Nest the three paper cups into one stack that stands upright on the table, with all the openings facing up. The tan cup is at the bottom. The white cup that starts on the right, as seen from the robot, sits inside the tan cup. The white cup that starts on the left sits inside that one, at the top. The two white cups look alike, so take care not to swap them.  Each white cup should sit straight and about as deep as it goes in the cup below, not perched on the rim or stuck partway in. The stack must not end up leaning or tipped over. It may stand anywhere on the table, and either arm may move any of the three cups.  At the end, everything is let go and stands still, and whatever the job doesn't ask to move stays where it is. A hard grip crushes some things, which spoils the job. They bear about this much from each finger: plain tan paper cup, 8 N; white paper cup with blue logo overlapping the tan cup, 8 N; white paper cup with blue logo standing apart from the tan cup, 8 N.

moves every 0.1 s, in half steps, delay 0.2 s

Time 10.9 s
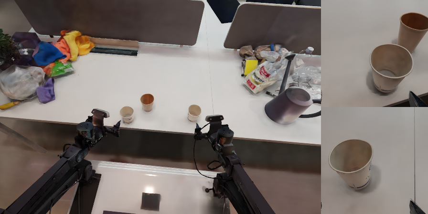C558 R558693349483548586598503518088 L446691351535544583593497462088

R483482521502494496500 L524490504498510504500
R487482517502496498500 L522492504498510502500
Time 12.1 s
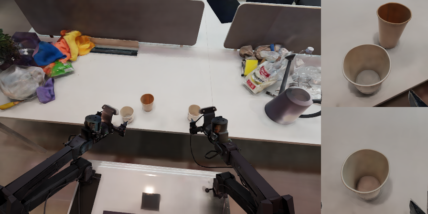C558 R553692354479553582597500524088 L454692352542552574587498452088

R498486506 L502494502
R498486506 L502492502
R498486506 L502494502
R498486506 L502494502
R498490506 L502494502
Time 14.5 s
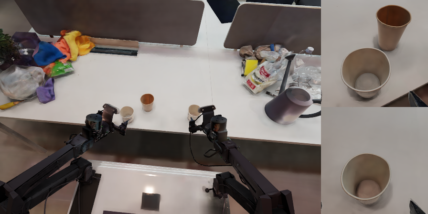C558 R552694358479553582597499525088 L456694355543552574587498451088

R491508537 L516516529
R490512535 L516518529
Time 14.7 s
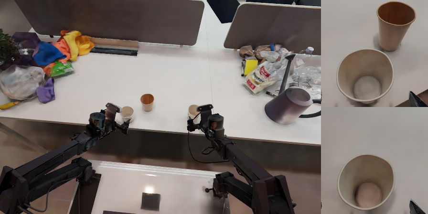C558 R551695361479552583597499525088 L458696358543552574587498451088

R492508527 L514508525
R492504523 L511504521
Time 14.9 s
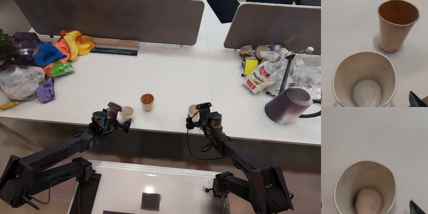C558 R550697364479552583597499525088 L459698360542552574587498451088

R493504521 L509504517
R495504518 L509504515
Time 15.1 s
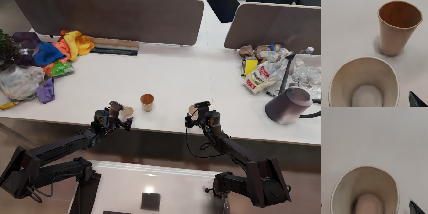C558 R549697366479552583597499525088 L460699362543551574587498451088

R497504516 L509504513
R497504514 L507504512
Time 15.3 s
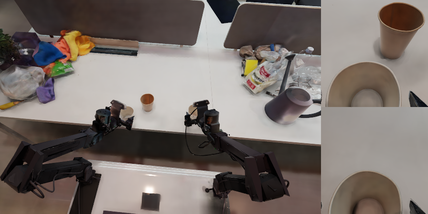C558 R549698368479552583597499525088 L461699364543551575587498451088

R497504514 L507504512
R497504512 L507504510
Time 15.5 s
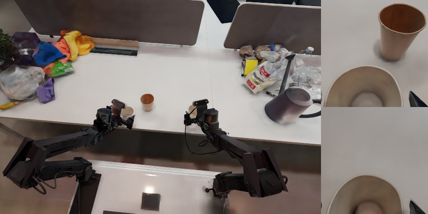C558 R548698369479552583597499525088 L461700365543551575587498451088

R498502506500500500495 L504504504500500500495
R500500502500500500495 L502502500500500500495
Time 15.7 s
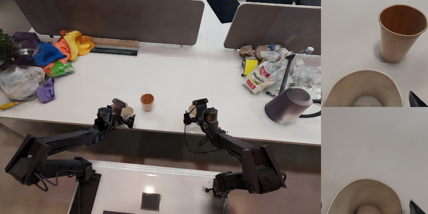C558 R548699370479552583597499525088 L462700366543551575587498451088

R500500500500500500495 L500502500500500500495
R500502500500500502495 L498502500500500500495
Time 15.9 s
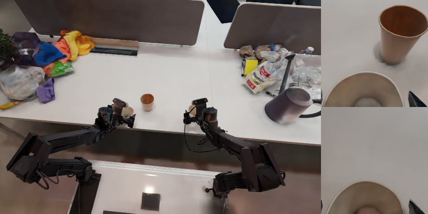C558 R548699371479552583597499525084 L462700367543551575587498451084

R500502500500500502495 L498502498500500500495
R500500498500500500495 L500502498500500500495
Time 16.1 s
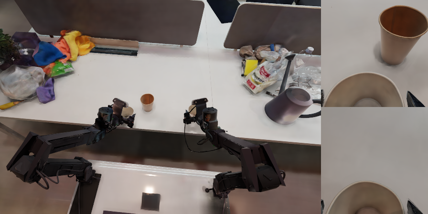C558 R548698371479551583597499525081 L462700367543551575587498451081

R500502498500500500495 L500502498500500502495
R500502498500500500495 L498502498500500502495
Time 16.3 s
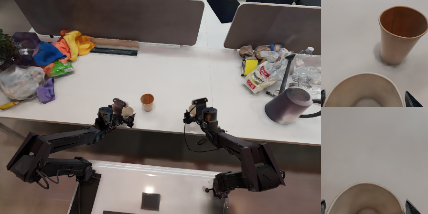C558 R548698371479551583597499525078 L462700367543551575587498451078

R500502498498500500495 L498504498498500502495
R502504496498500500495 L498504498498500500495
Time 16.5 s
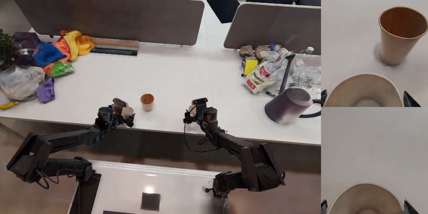C558 R548698371479551583597499525075 L462700367543550575587499451074

R502504496 L498504498
R500504496 L498504496
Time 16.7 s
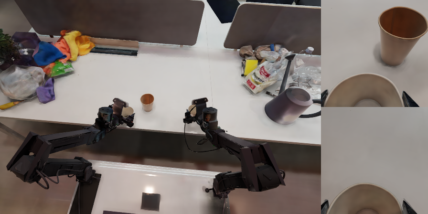C558 R548698371479551583597499525073 L462699367543550575587499451073

R502504496 L498504496
R502504496 L498504496498500500508
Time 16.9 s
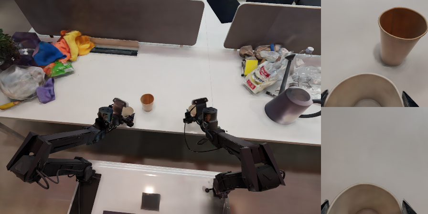C558 R548698371479551583597499525073 L462699367543550575587499451073

R500504496 L500506496
R502504496 L500504496
R502504496 L498504496
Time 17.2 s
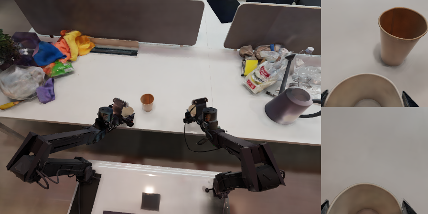C558 R548698371479551583597499525073 L462699367543550575587499451073

R500504496 L498504496
R502504496 L498504496
R502504496 L500506496
R502504496 L500506496
R500504496 L498504496
R500504496 L498504496
R502504496 L498506496
R502504496 L500504496
R500504496 L500504496
R496480496498492500500 L498488496498502500500
R492456499498484500500 L496472496498504502500
R464428504500472500495 L494444496498508502500
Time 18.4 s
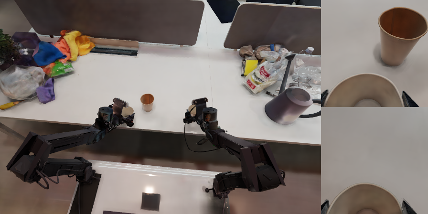C558 R547696371477551583596499527073 L462697367543550575587499451073

R442418506498466500508 L490432495496510502500
R418424508496466500500 L483422493496510502500
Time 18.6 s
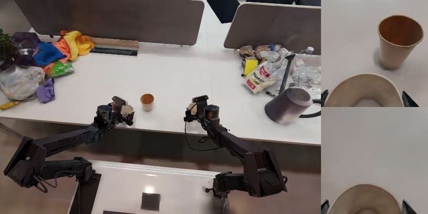C558 R546690372473550582595499532073 L462693367544549575586499449073

R408434508496466498500 L479426489494512502500
R403444511494468498500 L475428490492512503500
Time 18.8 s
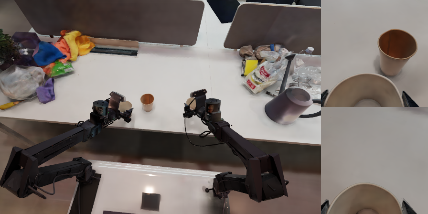C558 R539681374464549579591499542073 L461684368547548574585499447073

R403448513494468498500 L475430490492512503500
R418458510496472498500 L479446489494510502500
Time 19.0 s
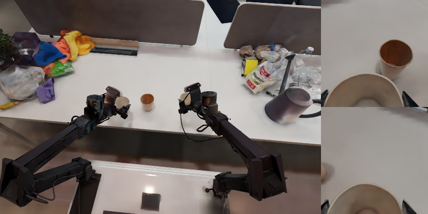C558 R530675376456550575586499551073 L458675368549549573583499445073

R436468504496478498500 L485464489494508502500
R466488498496488498500 L493488490494506502500
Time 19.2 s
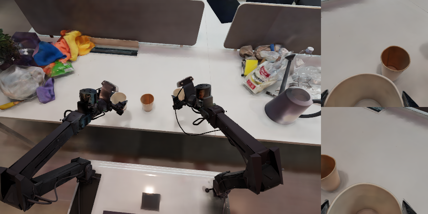C558 R521669378449550570581500559073 L456668368550549571582499443073

R486498497498494498500 L497500492
R498506496 L500506494
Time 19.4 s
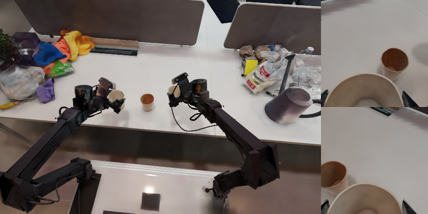C558 R517667378447551568578500562073 L455666368551550570581499442073

R498502498 L500506494
L502504496
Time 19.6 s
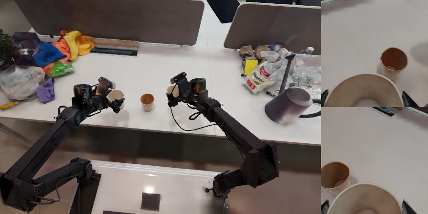C558 R517668378447551567578499562073 L455666368551550570581499441073

L502504496
L500504496
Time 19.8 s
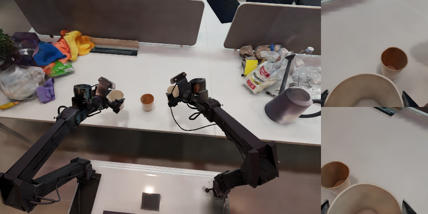C558 R517668378447551567578499562073 L455666368551550570581499441073

L500504496
L502504496
L502504496
L502504496
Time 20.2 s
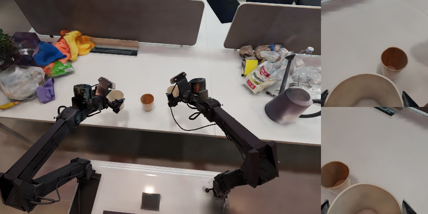C558 R517668378447552567578499563073 L455666368551550570581499441073

L502504496
L502504496
R470500506 L500504496
R441500512 L500504496
R447500512 L502502496
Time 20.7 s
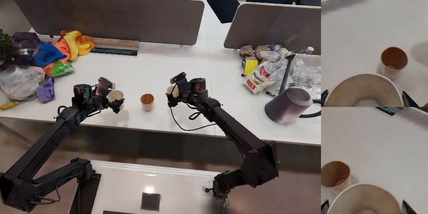C558 R515668378446552566577499563073 L455666367551551569581499441073

R451498517
R441496522
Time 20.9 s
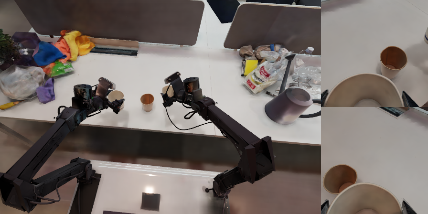C558 R508669379445553565576499565073 L455666367551551569581499441073

R427496521
R455496515
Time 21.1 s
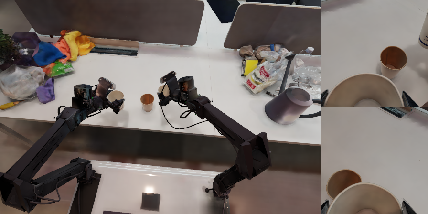C558 R503669381446553566577499564073 L455666367551551569581499441073

R457496517
R445494520
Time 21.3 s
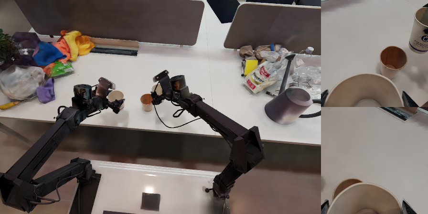C558 R496669381445553565576499565073 L455666367551551569581499441073

R451498515
R461504511
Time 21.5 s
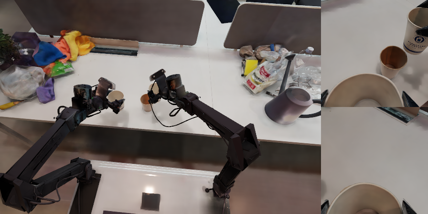C558 R492668384446552566577498564073 L455666367551551569581499441073

R467506514
R473512512
